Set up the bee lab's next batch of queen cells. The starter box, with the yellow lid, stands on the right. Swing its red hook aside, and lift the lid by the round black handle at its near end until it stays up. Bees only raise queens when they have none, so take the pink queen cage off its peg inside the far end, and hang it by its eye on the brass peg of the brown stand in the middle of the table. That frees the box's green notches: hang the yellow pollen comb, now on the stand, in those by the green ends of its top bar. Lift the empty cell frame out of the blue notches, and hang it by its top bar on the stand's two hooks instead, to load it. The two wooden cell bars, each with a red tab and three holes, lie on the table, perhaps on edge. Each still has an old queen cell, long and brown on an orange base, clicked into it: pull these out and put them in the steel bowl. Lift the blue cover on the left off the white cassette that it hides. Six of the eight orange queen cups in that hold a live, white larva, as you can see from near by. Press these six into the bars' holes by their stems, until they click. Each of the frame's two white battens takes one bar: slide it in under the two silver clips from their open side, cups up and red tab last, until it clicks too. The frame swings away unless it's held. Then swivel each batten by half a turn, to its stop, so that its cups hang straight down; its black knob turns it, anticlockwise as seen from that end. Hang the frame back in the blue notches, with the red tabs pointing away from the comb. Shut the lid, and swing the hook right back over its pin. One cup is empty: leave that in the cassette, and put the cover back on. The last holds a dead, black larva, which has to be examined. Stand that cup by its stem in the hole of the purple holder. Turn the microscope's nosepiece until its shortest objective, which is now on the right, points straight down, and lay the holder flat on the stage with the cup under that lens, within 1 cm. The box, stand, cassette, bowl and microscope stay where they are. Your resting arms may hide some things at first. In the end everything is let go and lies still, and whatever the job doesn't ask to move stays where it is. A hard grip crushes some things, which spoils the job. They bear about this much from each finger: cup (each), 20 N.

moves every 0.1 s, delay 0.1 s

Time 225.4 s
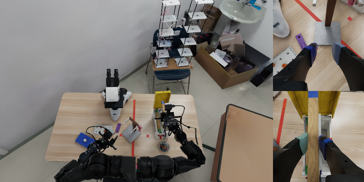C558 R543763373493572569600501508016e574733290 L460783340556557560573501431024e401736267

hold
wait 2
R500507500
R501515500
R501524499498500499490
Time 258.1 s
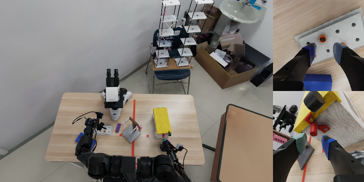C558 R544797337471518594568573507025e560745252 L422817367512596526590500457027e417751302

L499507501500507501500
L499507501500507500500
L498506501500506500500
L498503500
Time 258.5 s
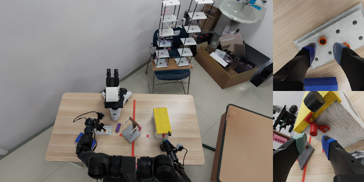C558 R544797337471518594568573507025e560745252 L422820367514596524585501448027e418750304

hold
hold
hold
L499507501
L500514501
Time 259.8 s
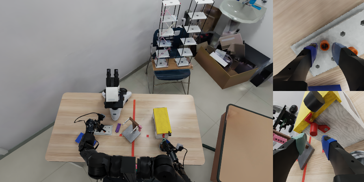C558 R544797337471518594568573507025e560745252 L422826367514596524584501446022e421751308

L500500500500500500490
L500500500500500500492
L500500500500500500493
L500500500500500500495
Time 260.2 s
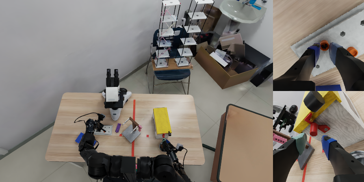C558 R544797337471518594568573507025e560745252 L422826367514596524584501446014e421751308

L500500500500500500495
L499496499500499500505
L499492498
L505483500501501499500
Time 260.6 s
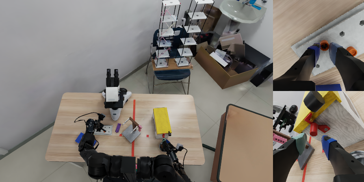C558 R544797337471518594568573507025e560745252 L422825367514596524584501446014e420751307

L511477502501504499500
L524483504502507500500
L534492503503509500500
L533498499502508500500e501501499
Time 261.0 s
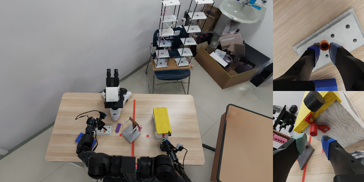C558 R544797337471518594568573507025e560745252 L428818368516596525581502441014e418751305

L533501498501507501500e503501501
L533502499501507501500
L532500501501506500500
L532501504500506500500
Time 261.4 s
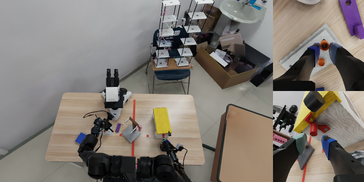C558 R544797337471518594568573507025e560745252 L441819367518595525575503433014e420752305

L529501507500505501500
L528501508500504500500
L520502508498502500500
L514502508498502500500
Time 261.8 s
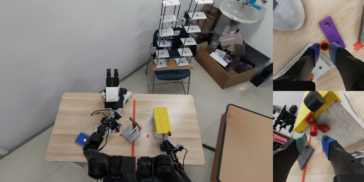C558 R544797337471518594568573507025e560745252 L453819369520595523570503428014e426753309

L511500508498502500500
L508501506
L505500505
L502503502
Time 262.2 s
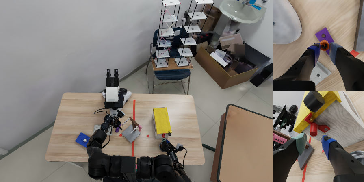C558 R544797337471518594568573507025e560745252 L458819372520596521568501427014e431753313

L501506502
L502508501499501500500
L501507502
L501506502
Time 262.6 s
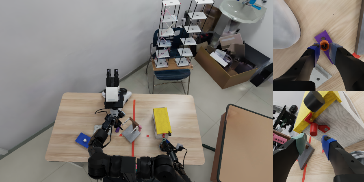C558 R544797337471518594568573507025e560745252 L458822373520596520568501427014e433753314

L500504501
hold
hold
hold
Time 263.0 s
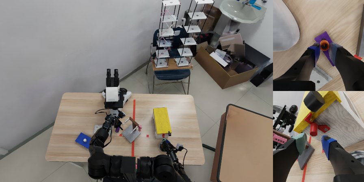C558 R544797337471518594568573507025e560745252 L458823373520596520568501427014e434752315

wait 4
L500502500
L501504500
L500507500
L500507500
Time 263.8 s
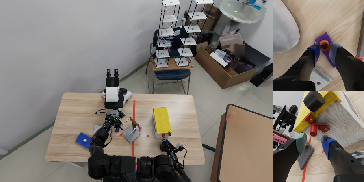C558 R544797337471518594568573507025e560745252 L459824373520596520568501426014e435752315

L499507499
L499507499
L499505499
hold
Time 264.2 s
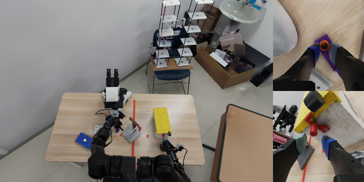C558 R544797337471518594568573507025e560745252 L459827373520596520568501426014e437752316

hold
hold
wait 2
L499500500499500500514
L499500500499500500512
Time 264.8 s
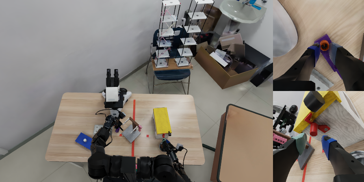C558 R544797337471518594568573507025e560745252 L459827373520596520568501427016e437752316

L500500500500500500507
hold
hold
hold
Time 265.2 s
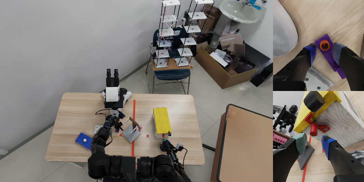C558 R544797337471518594568573507025e560745252 L459827373520596519568500426025e437752317

L500495500
L500491499
L499484500
L499480499
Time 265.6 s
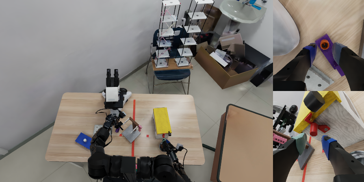C558 R544797337471518594568573507025e560745252 L459824373520596519567501426025e435752315

L500486494508495496500
L500494488514492492500
L497502479514493490500
L497500481515493490500
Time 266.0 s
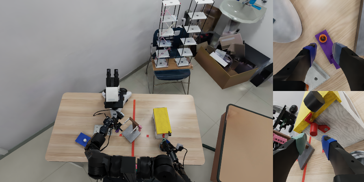C558 R544797337471518594568573507025e560745252 L458820370524591533573505431025e427755306

L497497485516491490500
L497497485515491491500
L496498486514491491500
L496497487514491490500
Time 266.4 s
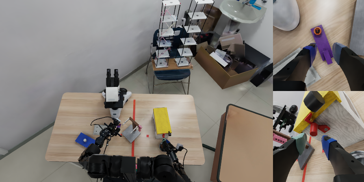C558 R544797337471518594568573507025e560745252 L457819365532577555581508442025e420758291

L495499488514491491500
L495500488514491491500
L495502489514490491500
L494504489514490491500
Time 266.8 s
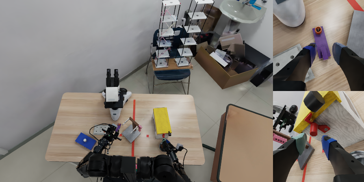C558 R544797337471518594568573507025e560745252 L456817362534558574589507455025e420759281

L495507490513491492500
L495508492511491494500
L496507493508493496500
L497507495507494496500
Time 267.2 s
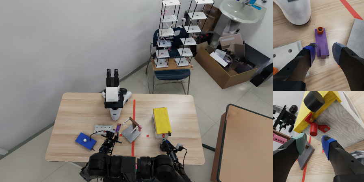C558 R544797337471518594568573507025e560745252 L455818359530539587594503466025e425761276

L496508496508494496500
L498509496508494496500
L498507498507496497500
L498504500503498499500
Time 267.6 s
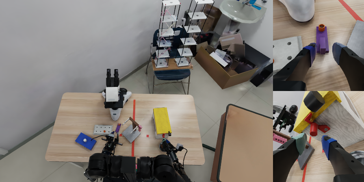C558 R544797337471518594568573507025e560745252 L454821357525527593596501474025e430764276

L497502501
L499499501
L499499501
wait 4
L502506507
L504512514
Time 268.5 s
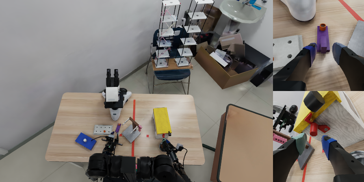C558 R544797337471518594568573507025e560745252 L454822357524525594597501475025e432764278

L504511514
L503509509
L501506503
L501503501
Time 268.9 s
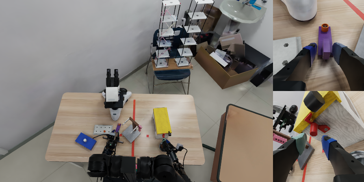C558 R544797337471518594568573507025e560745252 L455825362523525594597501476025e437766285

L501501500500501500475
L502501500500501500475
L502501499500501500488
L501501499499501500491
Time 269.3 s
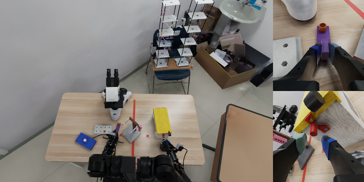C558 R544797337471518594568573507025e560745252 L455825362524525594597501475009e438766287

L501501499499500500491
L501500500500500500491
L499495499
L497490498
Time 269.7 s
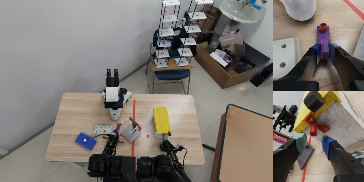C558 R544797337471518594568573507025e560745252 L455825362524525594597501475009e437765286

L494477498
L492467499500501500491
L486457503501502499491
L482452505502503499491
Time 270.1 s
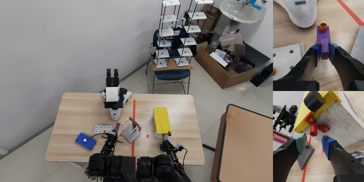C558 R544797337471518594568573507025e560745252 L453817361526528592596501472009e429763278

L479451508
L480452510
L481452511501502499491
L481452512
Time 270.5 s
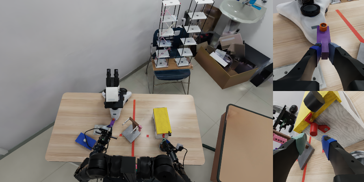C558 R544797337471518594568573507025e560745252 L445799364528527592596501470009e417756273

L481453513501504500491
L482453513501506500491
L483455515501507500491
L486458516502509500491e486485509
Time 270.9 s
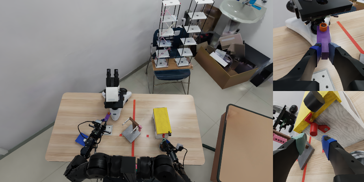C558 R544797337471518594568573507025e560745252 L437782369534527590593500465009e408748274

L498475523502506500491e499501516
L505491527
L509501518
L508502514
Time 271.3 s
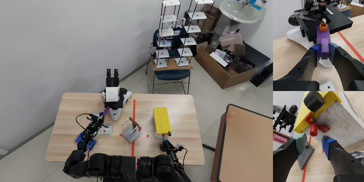C558 R544797337471518594568573507025e560745252 L437774377540526588591501459009e407747280

L506501515
L506500515
L504500510
L504501508
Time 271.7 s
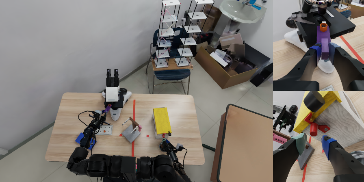C558 R544797337471518594568573507025e560745252 L439775382540526588591501459009e409750284

L503501507
L504501507
L503501507
L503501507
